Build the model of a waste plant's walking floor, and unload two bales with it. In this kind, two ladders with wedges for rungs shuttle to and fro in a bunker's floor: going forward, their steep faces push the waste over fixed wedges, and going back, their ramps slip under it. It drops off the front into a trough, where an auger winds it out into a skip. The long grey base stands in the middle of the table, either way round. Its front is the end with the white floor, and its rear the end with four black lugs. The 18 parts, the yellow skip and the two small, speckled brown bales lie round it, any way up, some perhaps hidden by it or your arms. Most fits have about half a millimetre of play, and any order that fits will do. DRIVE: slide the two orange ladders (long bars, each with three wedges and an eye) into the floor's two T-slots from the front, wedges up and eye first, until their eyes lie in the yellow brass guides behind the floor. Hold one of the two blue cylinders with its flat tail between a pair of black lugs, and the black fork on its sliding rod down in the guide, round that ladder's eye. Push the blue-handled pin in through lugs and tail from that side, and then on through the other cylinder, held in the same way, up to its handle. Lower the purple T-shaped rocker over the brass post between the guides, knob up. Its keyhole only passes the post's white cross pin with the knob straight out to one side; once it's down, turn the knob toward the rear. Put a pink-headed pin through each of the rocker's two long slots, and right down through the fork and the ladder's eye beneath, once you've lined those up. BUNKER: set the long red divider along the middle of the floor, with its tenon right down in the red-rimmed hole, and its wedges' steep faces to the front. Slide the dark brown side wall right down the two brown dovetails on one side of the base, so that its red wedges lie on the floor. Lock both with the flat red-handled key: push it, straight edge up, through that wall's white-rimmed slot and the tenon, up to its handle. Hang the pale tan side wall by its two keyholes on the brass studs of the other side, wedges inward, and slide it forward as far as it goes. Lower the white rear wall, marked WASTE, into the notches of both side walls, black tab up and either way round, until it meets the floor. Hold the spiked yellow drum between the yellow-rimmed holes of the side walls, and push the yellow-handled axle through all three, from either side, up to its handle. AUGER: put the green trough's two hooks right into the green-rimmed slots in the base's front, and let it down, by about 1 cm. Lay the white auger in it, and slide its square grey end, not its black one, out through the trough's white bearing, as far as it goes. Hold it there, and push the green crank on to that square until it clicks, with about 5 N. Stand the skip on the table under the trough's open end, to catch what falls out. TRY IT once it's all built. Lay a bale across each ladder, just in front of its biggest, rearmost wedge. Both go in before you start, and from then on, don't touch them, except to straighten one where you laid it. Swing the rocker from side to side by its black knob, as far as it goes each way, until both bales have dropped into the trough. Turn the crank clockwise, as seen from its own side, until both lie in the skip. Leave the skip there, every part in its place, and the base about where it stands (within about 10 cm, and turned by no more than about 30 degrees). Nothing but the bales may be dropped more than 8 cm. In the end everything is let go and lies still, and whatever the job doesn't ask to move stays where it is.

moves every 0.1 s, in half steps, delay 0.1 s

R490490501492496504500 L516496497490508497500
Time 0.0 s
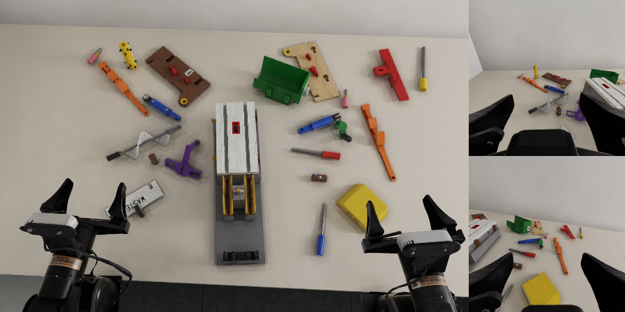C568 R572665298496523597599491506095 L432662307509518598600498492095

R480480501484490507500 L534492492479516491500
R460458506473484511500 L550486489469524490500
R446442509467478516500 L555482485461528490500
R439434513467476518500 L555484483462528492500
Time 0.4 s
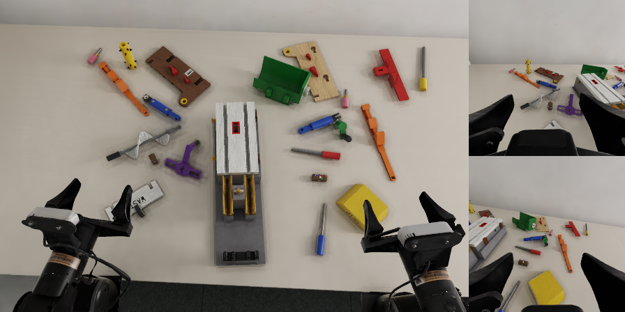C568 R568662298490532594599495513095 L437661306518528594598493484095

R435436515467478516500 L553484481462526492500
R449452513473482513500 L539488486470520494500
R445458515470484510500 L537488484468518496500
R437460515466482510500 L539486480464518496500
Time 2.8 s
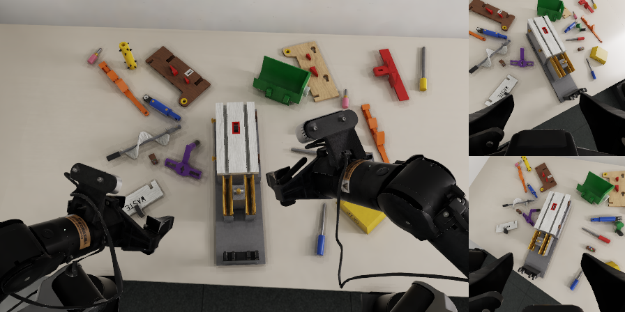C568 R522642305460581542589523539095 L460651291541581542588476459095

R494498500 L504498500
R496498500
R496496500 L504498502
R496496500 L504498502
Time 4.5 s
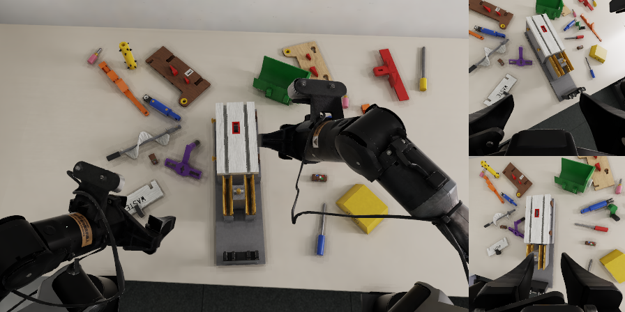C568 R521649321475589538596526502036 L461651291541582540588476459095

R534542574484548495500
R538544574484550495500
R542546574486550495500
R544548572486550497500
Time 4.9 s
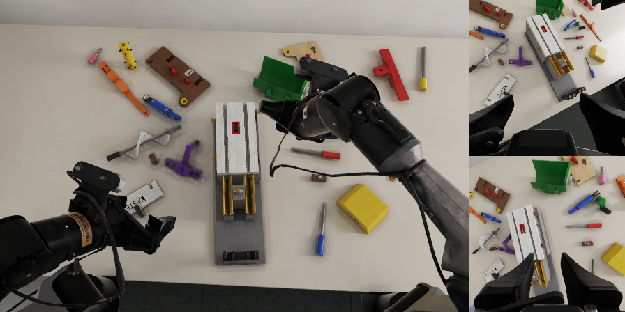C568 R524657333486593534594523474036 L461651291541582540588476459095

R535532550492534496500
R537534546492534496500
R541538552492536496500
R538532542494530496500
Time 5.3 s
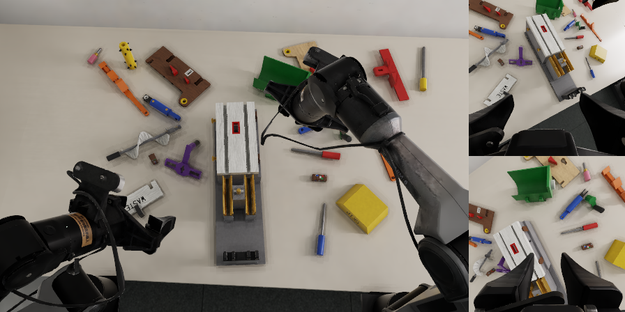C568 R528663341494595530586520454036 L461651291541582540588476459095

R544538544492534496500
R547542548492536496500
R542534540494532496500
R546542540494534494500
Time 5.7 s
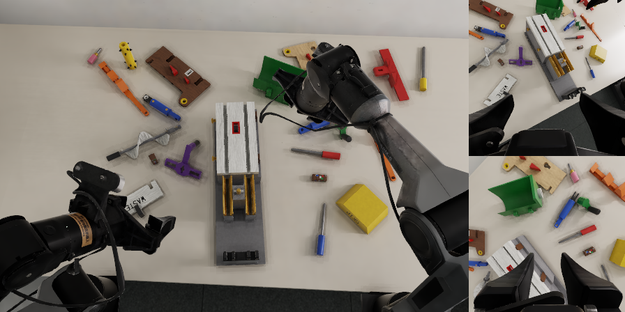C568 R533670349500597525576517438036 L461651291541582540588476459095

R550546541492536494500
R546540538494532494500
R552546535494534494500
R556550533492536494500
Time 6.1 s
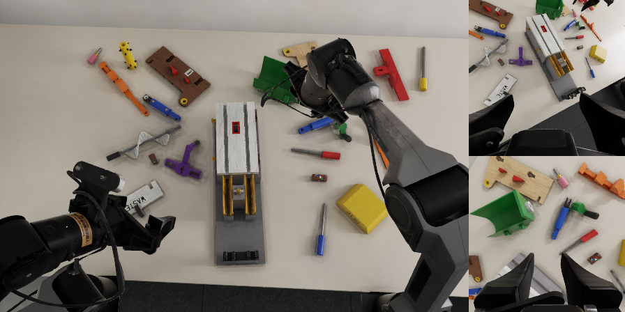C568 R538678355505598521564513425036 L461651291541582540588476459095

R554546531494534494500
R555550525492532494500
R551548517492526492500
R547544514492524492500
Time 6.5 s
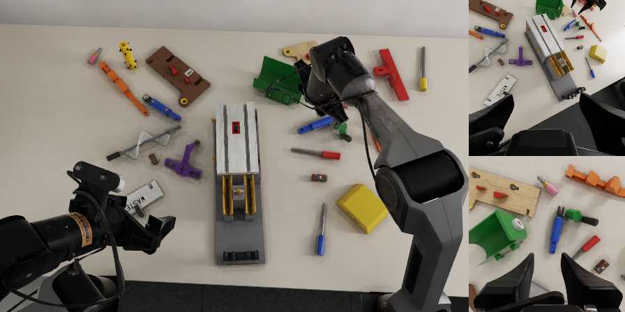C568 R545687360510598516551508414036 L461651291541582540588476459095

R543538512494520494500
R534522508496514496500
R528518503498510496500
R524516501498506496500
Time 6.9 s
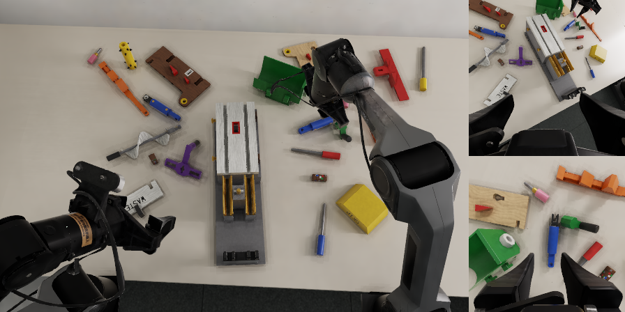C568 R549693362513599511542504409036 L461651291541582540588476459095

R522518499498506496500
R524520499498504496500
R524520497498504496500
R524522497498504496500
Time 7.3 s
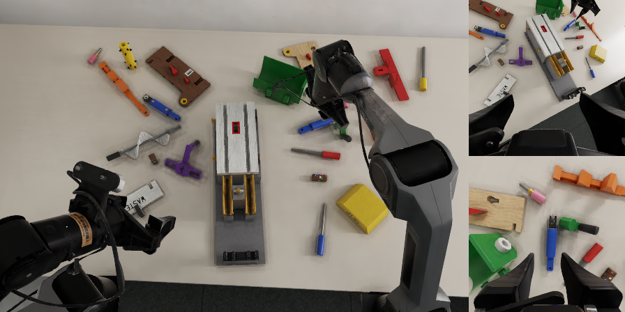C568 R550695361514599509540503409036 L461651291541582540588476459095

R522522499498504496500
R520518499498504496500
R518512499
R518506499
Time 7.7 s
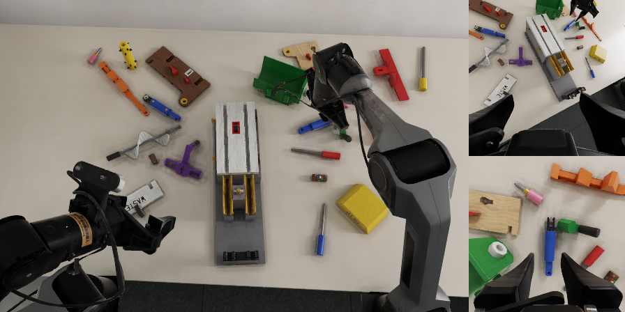C568 R551698361515599508539501408036 L461651291541582540588476459095

R516502499
R518502499
R516502499
R514502499
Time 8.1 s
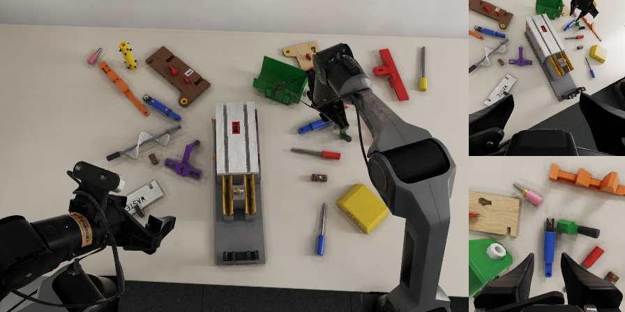C568 R552698361515599507539501408036 L461651291541582540588476459095

R508500500
hold
hold
hold
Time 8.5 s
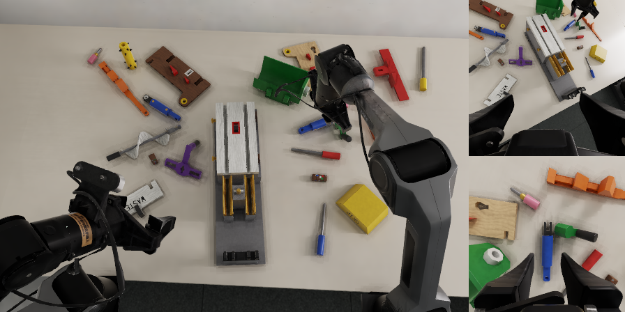C568 R553699361516598507538500408036 L461651291541582540588476459095

hold
R502516502498500498500
R504532504496500498500
R504530502
R504534504494500498500
R504532504
R502526504
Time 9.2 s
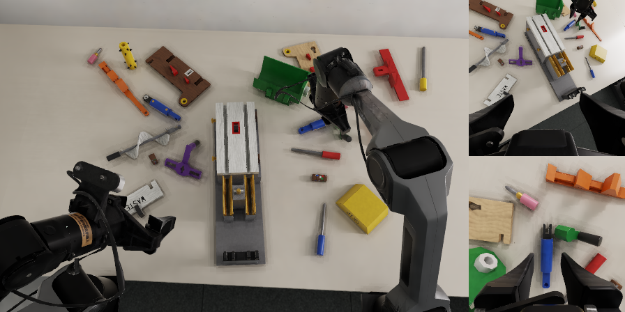C568 R554703361517598505538498408036 L461651291541582540588476459095

R502522506
R502520506
R502522504
R504524502
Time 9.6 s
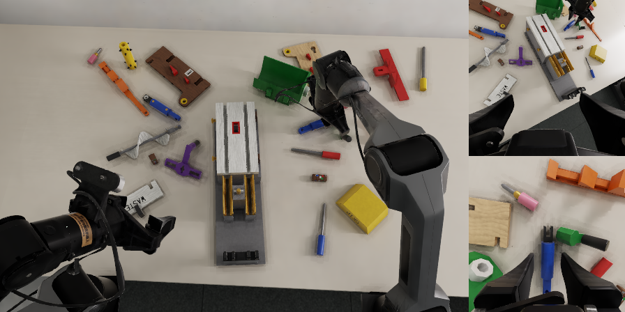C568 R554706362517598505538498408036 L461651291541582540588476459095

R504526500
R504528500
R504524498
R502518498
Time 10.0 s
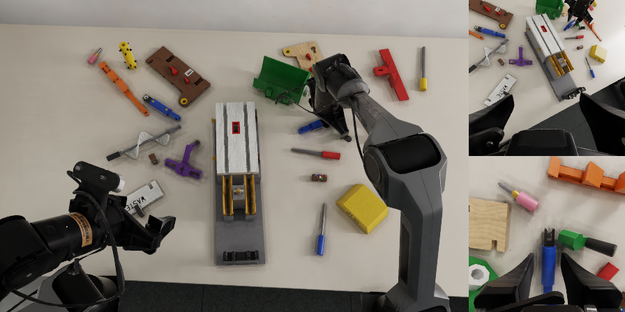C568 R555709362517598505538498408036 L461651291541582540588476459095

R502512498
R502508498
R502508498
R502508498
R500506498
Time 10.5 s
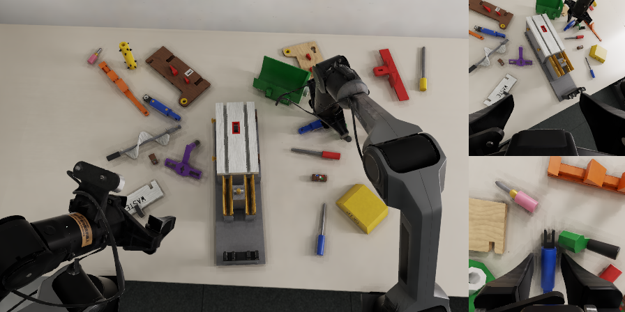C568 R555710362517598505538498408036 L461651291541582540588476459095

R500504498
hold
R500500500500500500472
R500500500500500500472
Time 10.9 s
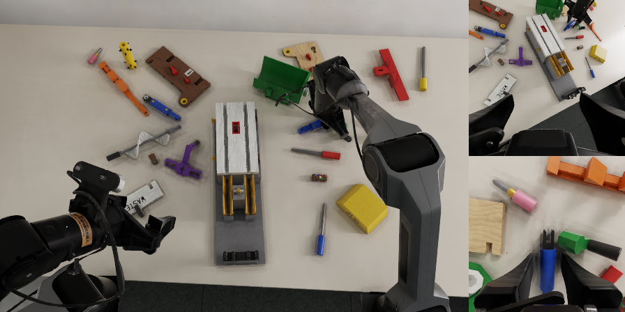C568 R555711362517598504538497408030 L461651291541582540588476459095

R500500500500500500485
R500500500500500500489
R500500500500500500489
R500500500500500500489
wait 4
R500486498 L503488528514494495460
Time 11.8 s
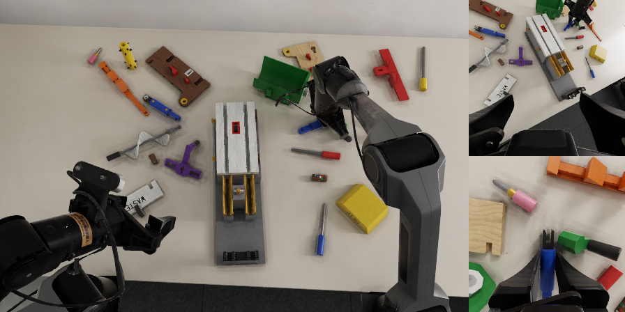C568 R555711362517598504538497408020 L461651291541582540588476459095

R500470498 L507476558528490493460
R500470500 L507478556528490493460
R498456504 L505472564532488490472
R498442508506498502490 L506470570536488490485
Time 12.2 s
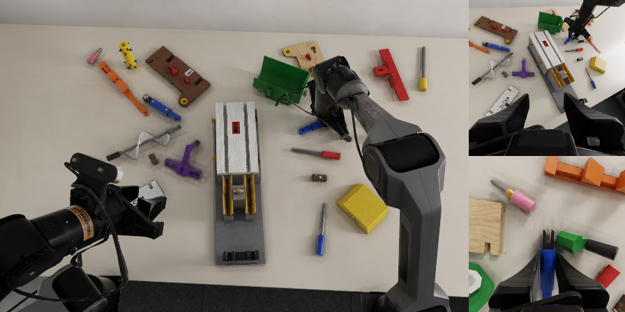C568 R555710361518598503538496408020 L462647297543575551588478459044

R497428526518490499490 L506462580544488490495
R500422542530482496490 L506458584548488489500
R501424554538476494490 L508456582548490489500
R499428558542470492490 L510458580548492491500
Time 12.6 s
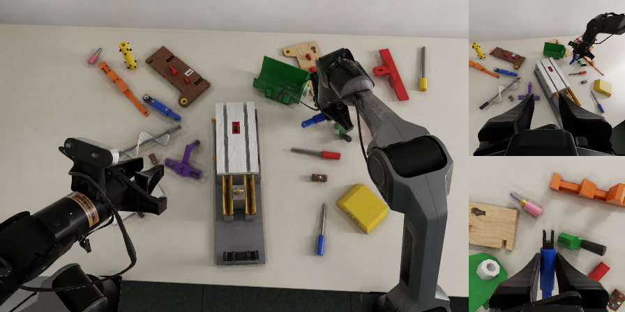C568 R556702364519598511542502409020 L463641309542559569590482460034

R493432554542466492490 L520472581548498493500
R489434551542464490490 L530488581548504495500
R484438543538466490490 L541520564534514496500
R480442537534468492490 L550546545520522497500
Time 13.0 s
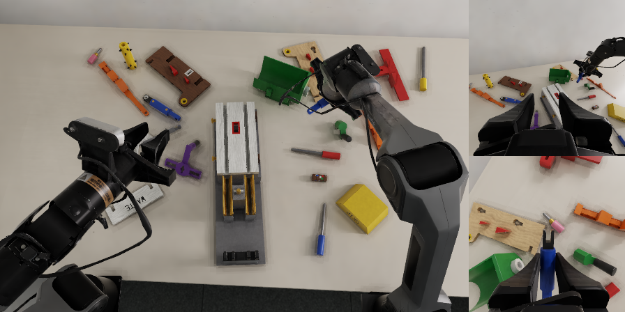C568 R557694372520592533556517419020 L465637323542539582591490459034

R478446531530470492490 L552560531510526499500
R476444529530470492490 L551570515502530496500
R471442528530468492490 L550574501494534492500
R471444524528470495490 L544564492490532493500
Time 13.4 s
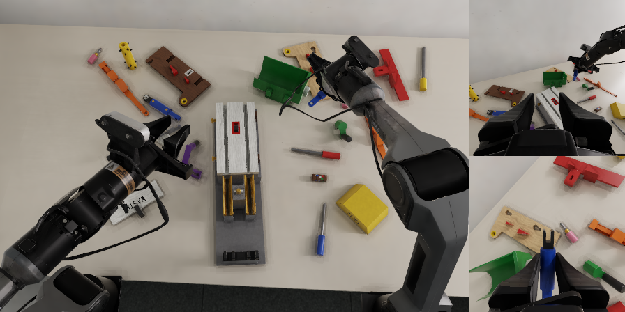C568 R556689377518585549567525431020 L473647329551534579585492448034

R465440522530468494490 L547562475485538489500
R461434522532464494490 L546558465483540485500
R453430521534458492490 L546548458483542477500
R447426517536456492490 L545538452483540473500
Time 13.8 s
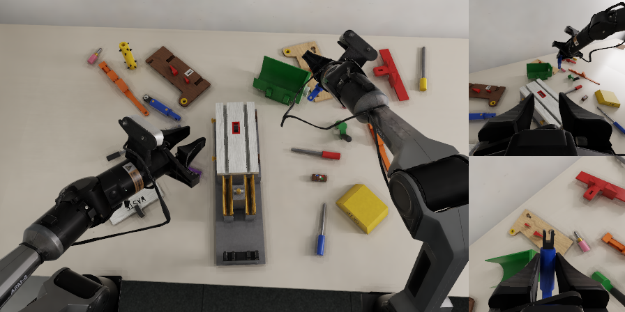C568 R553683380512578562578531446020 L480658328567537565573484434034

R440426509536454492490 L541518450486540471500
R436426503536454492490 L539502450488538469500
R432428498534454494490 L536484452494538466500
R429428492534454494490 L534474454498536464500
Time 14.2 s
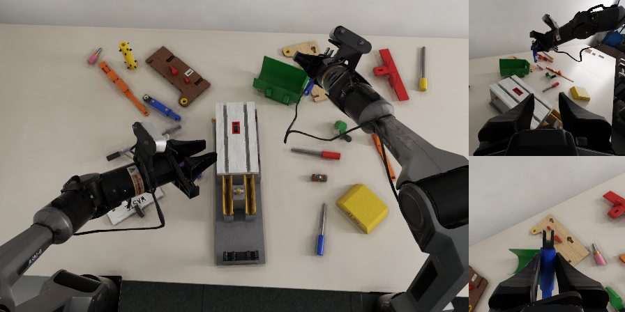C568 R546676381499567575589534470020 L486660322583529547555468423034

R427430484532452496490 L542474468500528470500
R425432476532452496490 L553480481501520478500
R424434468530452498490 L540488492501510486500
R422436462530452496490 L522488499502504492500
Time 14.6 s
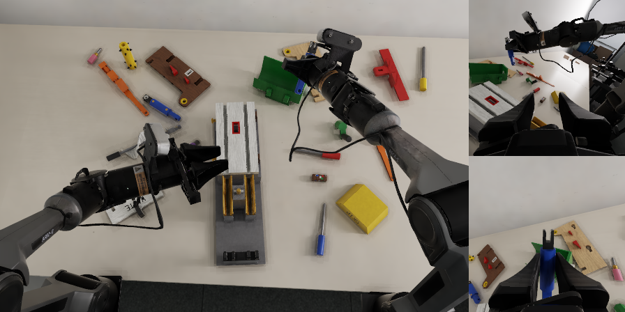C568 R537669379482556581594534497020 L493658318592517535539460417034

R421438454530452496490 L508490498502502494500
R421440448530452498490 L504492496
R421442440528452501490 L504492494
R422444436526452503490 L504492494
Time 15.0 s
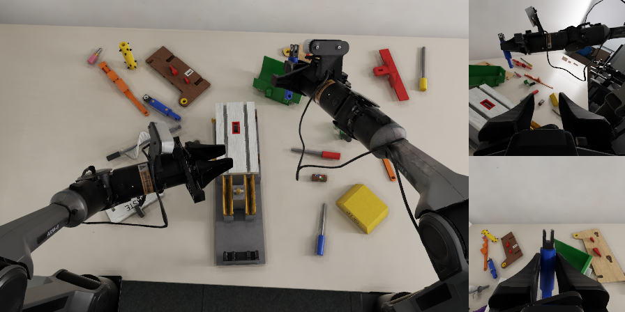C568 R526663372463547580592530525020 L494657318593515534537459417034

R443452453520464501490 L504494496
R445456447520464503490 L502496496
R445456439520462503490
R451460447516468505490
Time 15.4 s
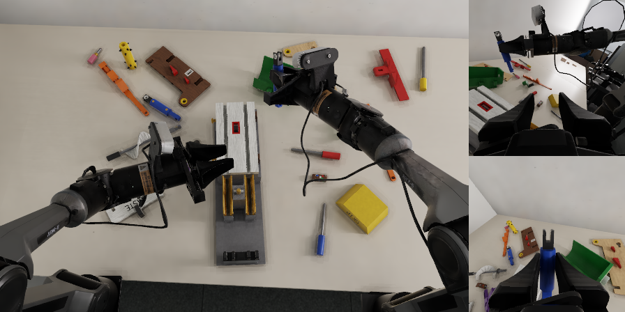C568 R518660364447541575585527545020 L494657318593514534536459416034

R449458441518466503490
R448460431518462503490
R455464438516468503490
R454464430516466503490
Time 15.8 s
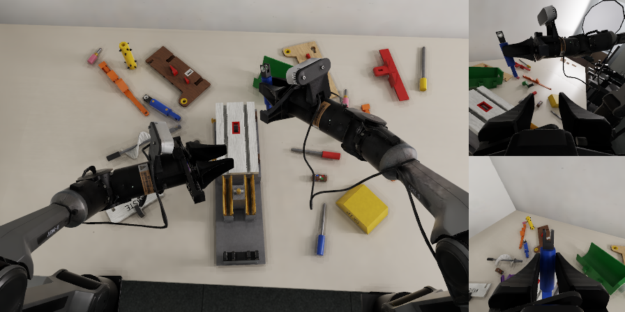C568 R512657355435536567576524561020 L494657318593514533536459416034

R454464422518464505490
R458464428516466505490
R460466422516464505490
R464468422514464505490
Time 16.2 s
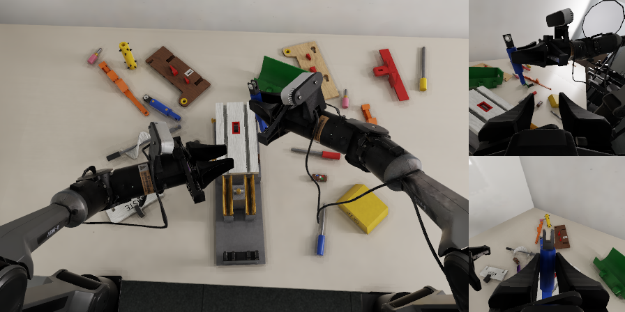C568 R507655345424532556564521574020 L494657318593514533536459416034

R466470422514466505490
R473472445512476505490
R477472453512480505490
R482474457510482505490
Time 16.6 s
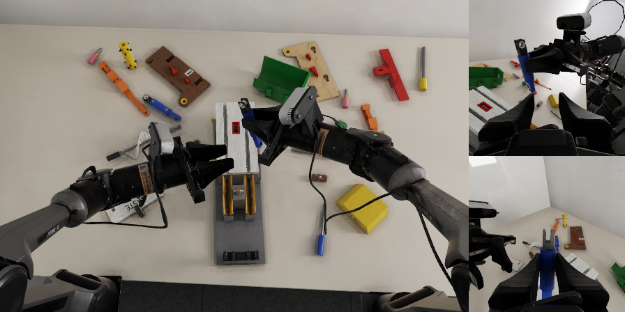C568 R503654335416529546552519583020 L494657318593514533536459416034

R484474455510482505490
R484474459508482506490
R486476465508486504490
R486476469508488504490
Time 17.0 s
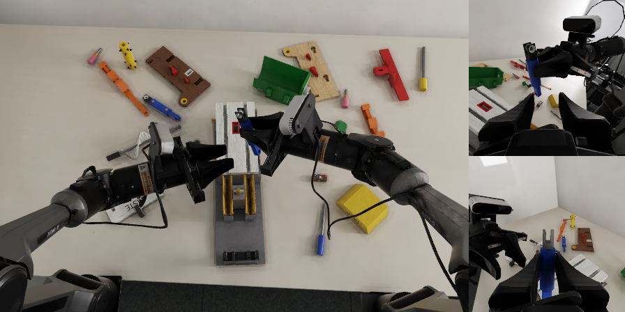C568 R501653330413528540545518587020 L494657318593514533536459416034

R488478471506488506490
R486478471506488506490
R486476471508488506490
R489476477508490506490
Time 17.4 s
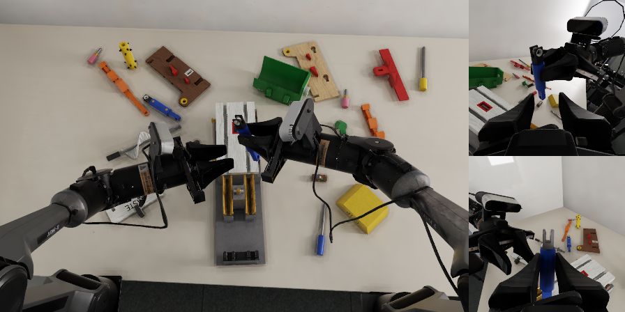C568 R500653326411528536541517590020 L494657318593514533536459416034

R491478482506494506490
R491478486506496504490
R493480490506496504490
R494478492506496504490
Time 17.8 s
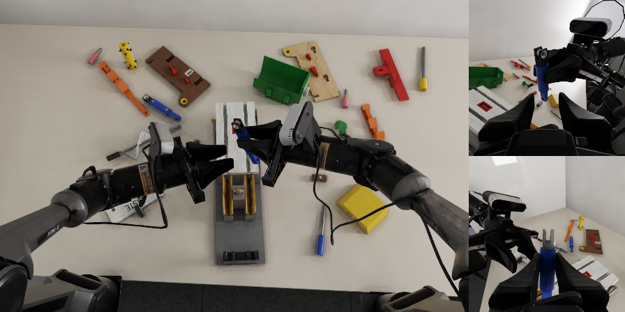C568 R500653325410527534539517590020 L494657318593514533536459416034

R494480494504496504490
R494482494504498504490
R496484496
R496488498
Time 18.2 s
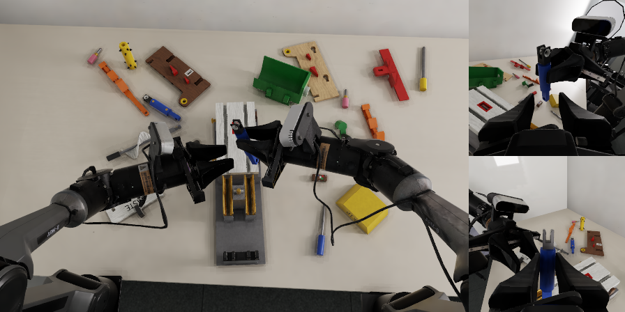C568 R500652324409526533538516591020 L494657318593514533536459416034

R498492502
R498494502
R500496504
R500496502
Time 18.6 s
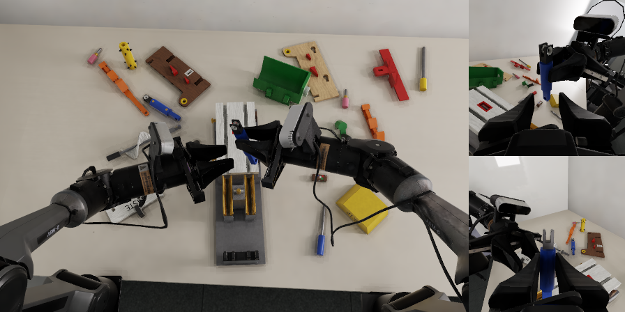C568 R499651324409525533538515591020 L494657318593514533536459416034

hold
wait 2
L514504505
L526510509500498500500
L525510511
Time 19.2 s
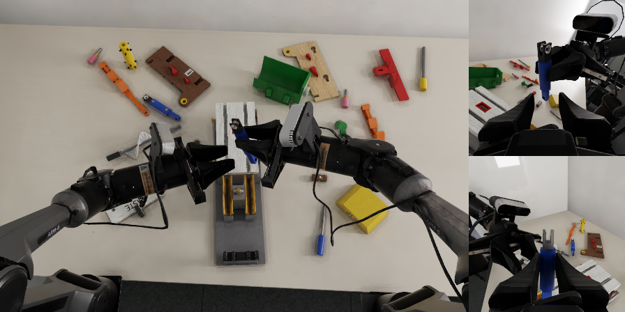C568 R499650324409525533538515591020 L496656317594513533535459416034

L523512517
L523510521498496500500
L517508519
L517506519
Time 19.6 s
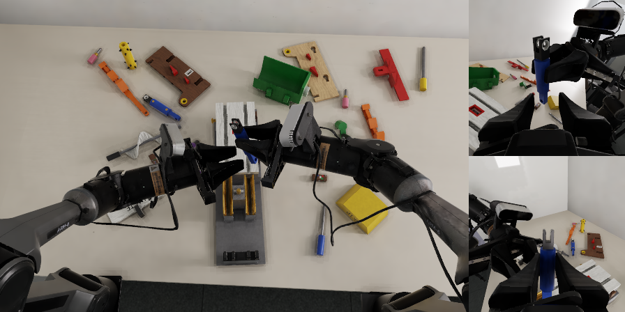C568 R499650324409525533538515591020 L499658318593513533535458416034

L517506517
L519506517
L517506517
L517506517
